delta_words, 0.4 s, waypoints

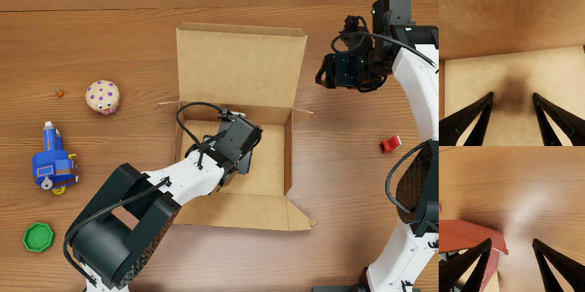R 247 759 436, -32 91 26, 95 30 11, 63. L 23 886 322, 9 87 49, 98 0 -19, 59. Camera 902, 0 94 35, 100 0 0

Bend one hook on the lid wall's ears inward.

R right 20 down 27 near 4 tipnear 3 cw 2 tipright 5 close 1 L left 5 down 12 near 7 tipnear 2 tipleft 1 open 1
